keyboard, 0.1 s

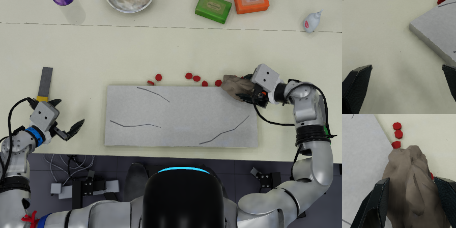R 196 860 251, -71 62 33, 45 3 89, 51. L -268 853 178, 52 56 64, 77 0 -64, 80. Camera 921, 0 98 20, 100 0 0

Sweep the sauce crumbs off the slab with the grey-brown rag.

R> d1 x41
